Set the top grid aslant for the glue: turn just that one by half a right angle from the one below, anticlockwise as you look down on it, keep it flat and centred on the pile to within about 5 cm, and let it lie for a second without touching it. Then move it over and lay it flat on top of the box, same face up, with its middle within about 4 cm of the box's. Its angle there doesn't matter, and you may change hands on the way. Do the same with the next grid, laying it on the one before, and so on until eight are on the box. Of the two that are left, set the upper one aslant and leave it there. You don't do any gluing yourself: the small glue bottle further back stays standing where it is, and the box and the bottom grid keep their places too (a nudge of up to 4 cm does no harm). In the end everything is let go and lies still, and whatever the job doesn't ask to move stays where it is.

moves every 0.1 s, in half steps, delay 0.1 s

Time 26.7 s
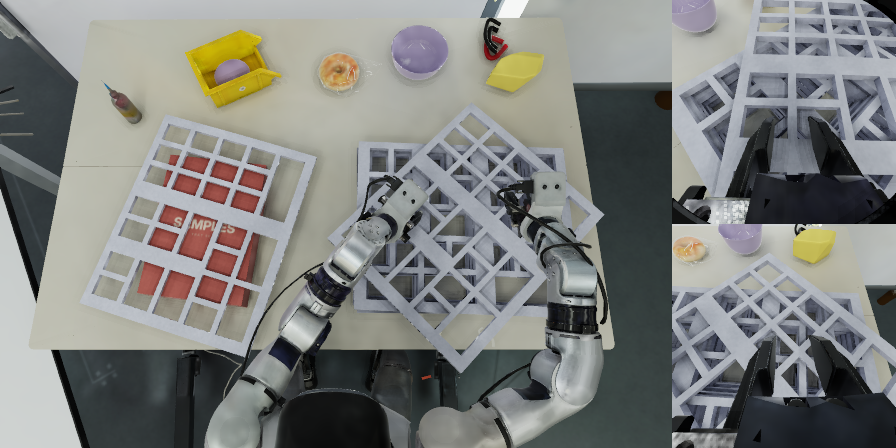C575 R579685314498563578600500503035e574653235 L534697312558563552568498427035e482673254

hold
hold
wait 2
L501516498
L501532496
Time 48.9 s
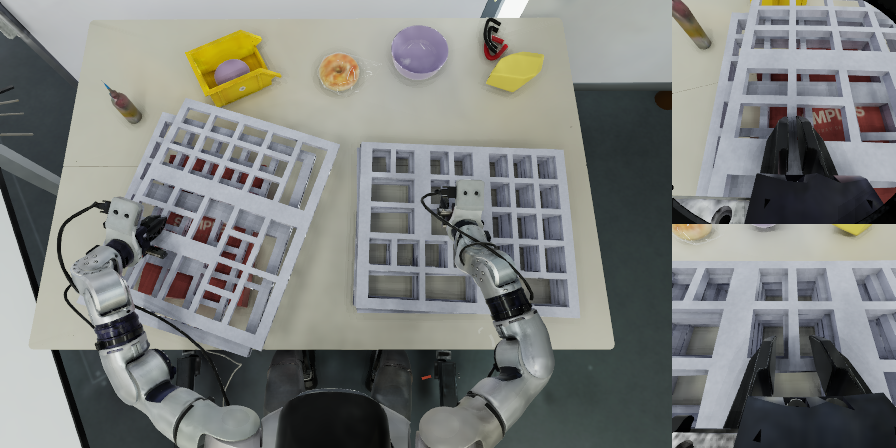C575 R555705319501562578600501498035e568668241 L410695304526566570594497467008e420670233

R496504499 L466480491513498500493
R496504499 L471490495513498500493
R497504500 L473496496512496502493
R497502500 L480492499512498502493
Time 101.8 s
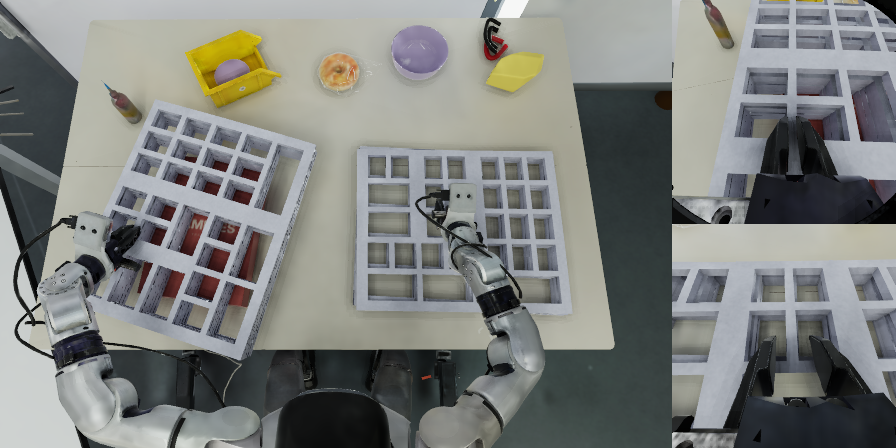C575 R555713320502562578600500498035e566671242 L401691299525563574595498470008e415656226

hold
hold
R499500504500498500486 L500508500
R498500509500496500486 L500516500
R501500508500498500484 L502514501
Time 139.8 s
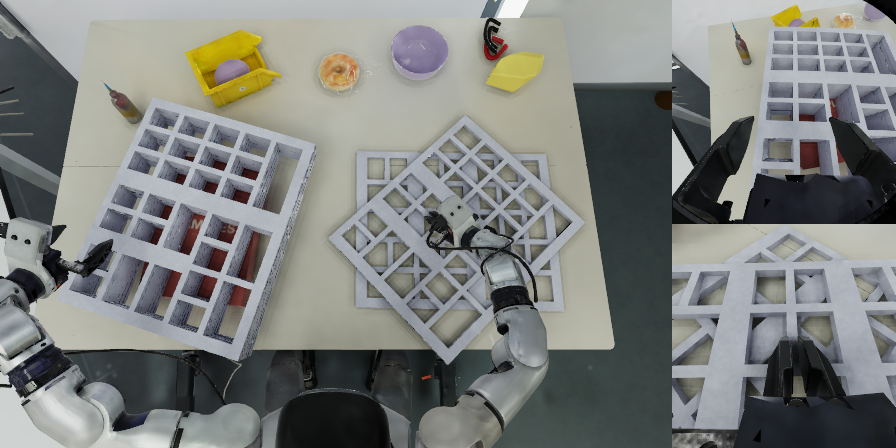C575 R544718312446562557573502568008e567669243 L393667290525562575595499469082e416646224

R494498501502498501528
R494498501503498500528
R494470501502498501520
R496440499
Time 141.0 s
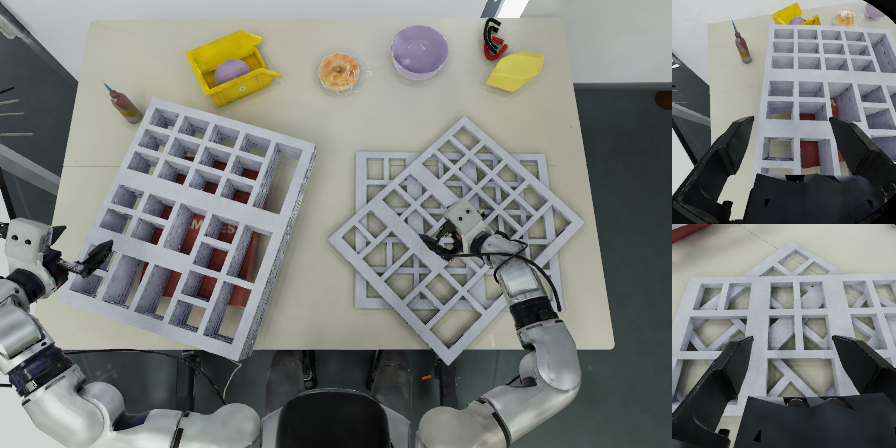C575 R545706305447565555573502569082e573660236 L393668290525562574595499469082e416646224

R488458496507498503500
R490466502509498505500
R492466504509498505500
R495464503509500505500
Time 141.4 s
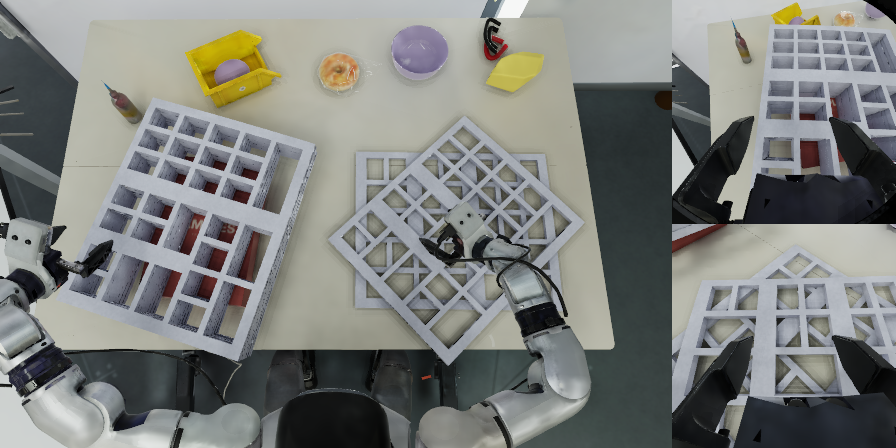C575 R545704303446565554573503569082e575657234 L393668290525562574595498469082e416646224

R494462501510500503500
R494464501507500503500
R495466503507498503500
R495470506507498503500
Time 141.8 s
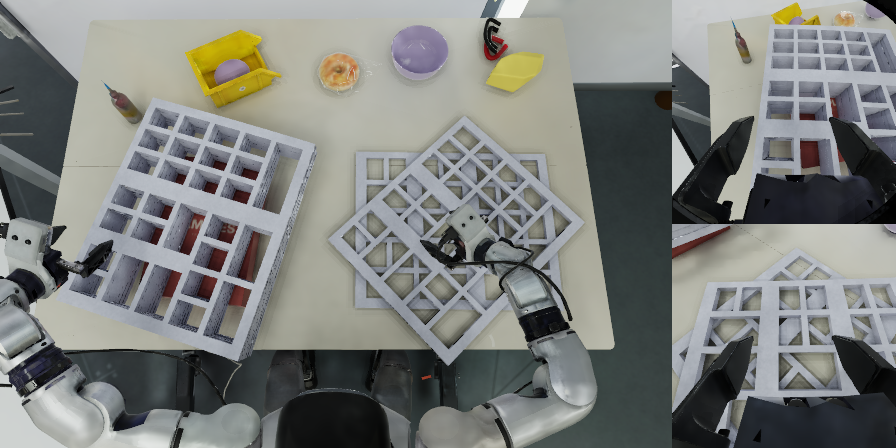C575 R545702301447565554573503568082e576656233 L393668290525562574595498469082e416646224

R494470511510498503500
R493472512510500503500
R494474513510500503500
R496474512510500503500
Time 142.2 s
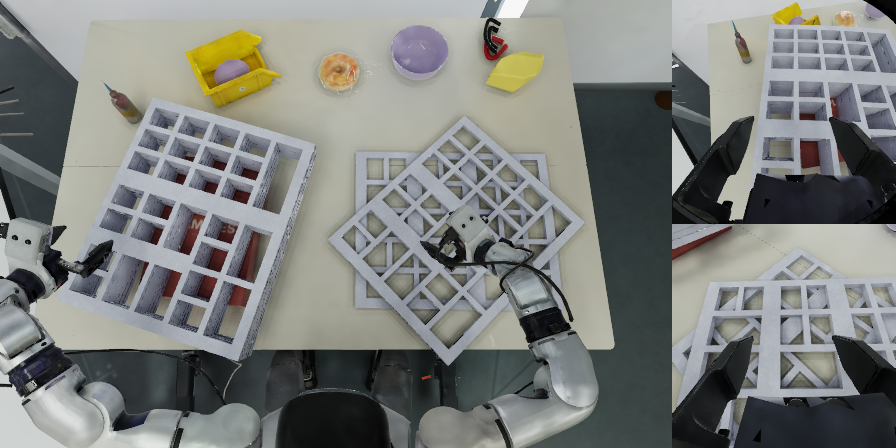C575 R545701301446565554573503569082e576655232 L393668290525562574595498469082e416646224

R496474512510500503500
R495478509507498503500
R498486506
R499492504
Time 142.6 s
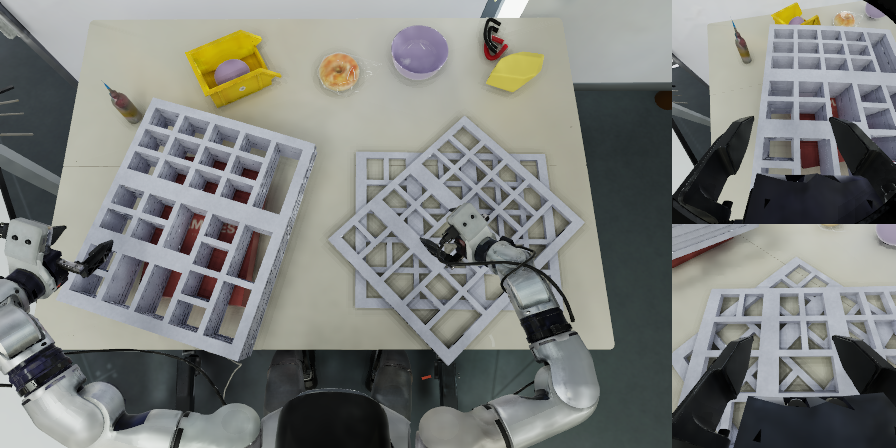C575 R544699302445562556572502569082e576655232 L393668290525562574595498469082e416646224

R502496504
hold
hold
hold
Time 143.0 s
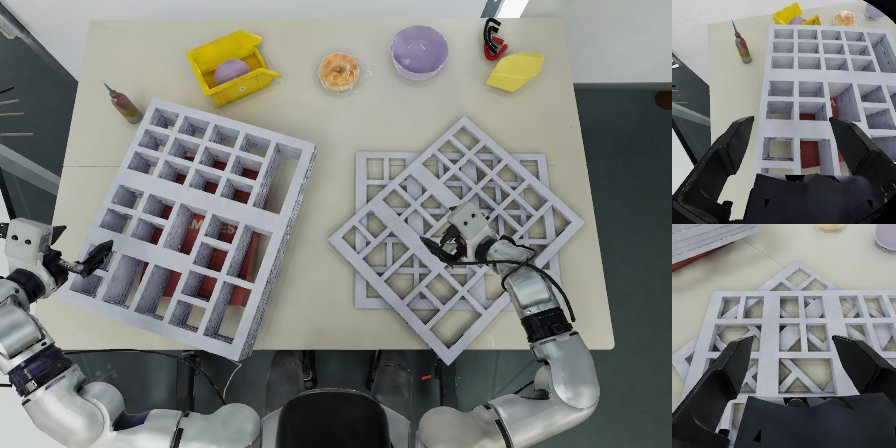C575 R544698302445562556572501569082e576655232 L393668290525562574595498469082e416646224

hold
hold
hold
hold
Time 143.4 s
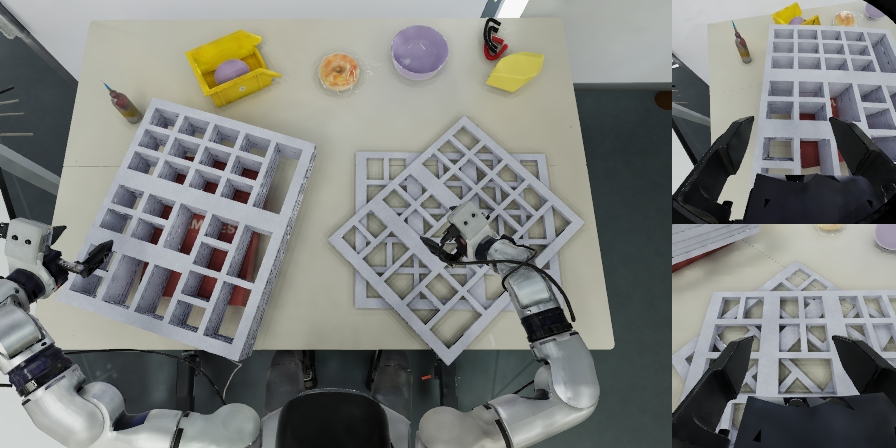C575 R544698302445562556572502569082e576655232 L393668290525562574595498469082e416646224

hold
hold
hold
hold
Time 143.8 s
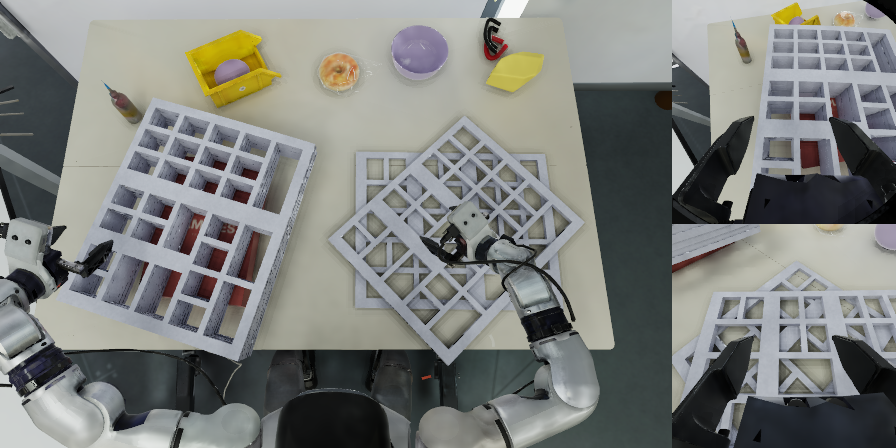C575 R544698302445562556572502569082e576655232 L393668290525562574595498469082e416646224

hold
hold
hold
hold
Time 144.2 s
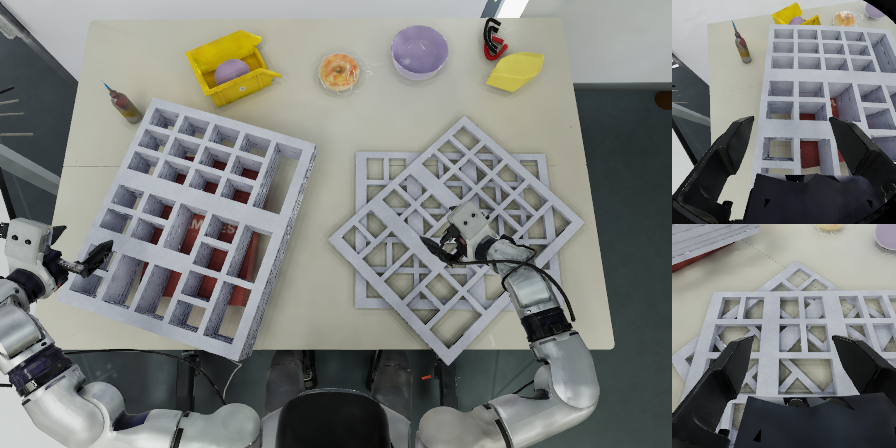C575 R544698302445562556572502569082e576655232 L393668290525562574595498469082e416646224

done
